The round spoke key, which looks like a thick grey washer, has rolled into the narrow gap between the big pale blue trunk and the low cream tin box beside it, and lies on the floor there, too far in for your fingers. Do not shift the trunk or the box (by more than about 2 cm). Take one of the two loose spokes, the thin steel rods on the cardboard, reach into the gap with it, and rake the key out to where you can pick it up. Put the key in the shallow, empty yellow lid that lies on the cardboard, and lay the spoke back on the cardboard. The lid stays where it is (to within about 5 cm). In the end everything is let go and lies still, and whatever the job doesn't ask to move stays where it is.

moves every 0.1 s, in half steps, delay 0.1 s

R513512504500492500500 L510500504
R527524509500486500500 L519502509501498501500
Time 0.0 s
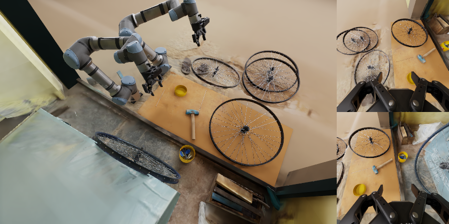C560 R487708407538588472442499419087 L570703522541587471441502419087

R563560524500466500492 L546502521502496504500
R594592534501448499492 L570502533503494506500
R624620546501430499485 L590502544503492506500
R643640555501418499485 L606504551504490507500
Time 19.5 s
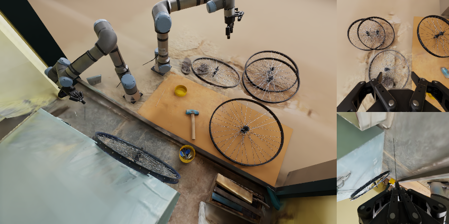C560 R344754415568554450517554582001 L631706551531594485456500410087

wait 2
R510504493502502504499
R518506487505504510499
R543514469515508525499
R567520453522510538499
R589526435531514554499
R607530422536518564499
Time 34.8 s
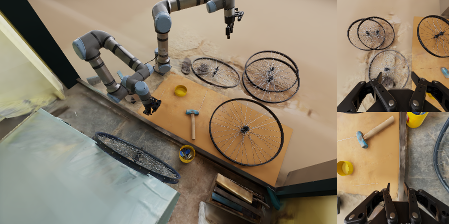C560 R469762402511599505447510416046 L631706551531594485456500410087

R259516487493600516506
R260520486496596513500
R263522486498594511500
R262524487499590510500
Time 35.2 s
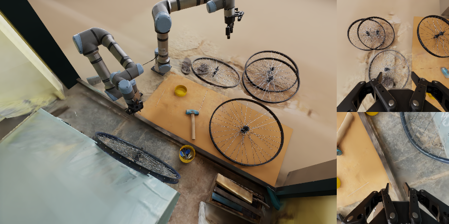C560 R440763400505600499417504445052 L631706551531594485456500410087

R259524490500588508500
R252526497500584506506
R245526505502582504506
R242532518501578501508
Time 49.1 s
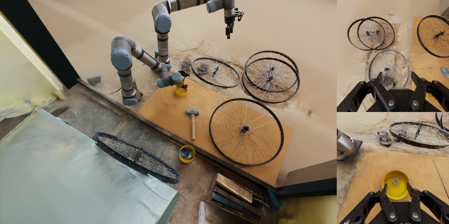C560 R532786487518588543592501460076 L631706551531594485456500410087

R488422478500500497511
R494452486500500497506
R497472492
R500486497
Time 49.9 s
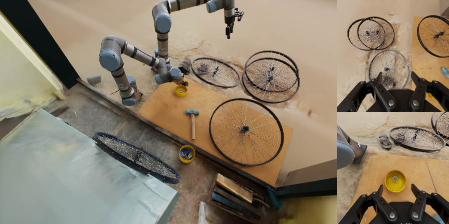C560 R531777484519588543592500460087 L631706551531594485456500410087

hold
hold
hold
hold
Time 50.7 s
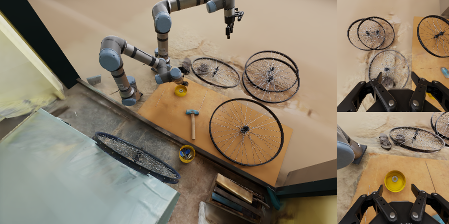C560 R531776484519588543592500460087 L631706551531594485456500410087

hold
hold
hold
hold
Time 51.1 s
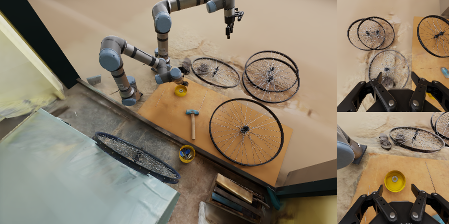C560 R531776484519588543592499460087 L631706551531594485456500410087

hold
hold
hold
hold
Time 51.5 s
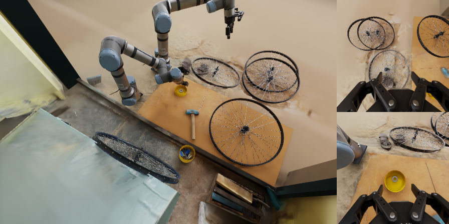C560 R531776484519588543592500460087 L631706551531594485456500410087

done
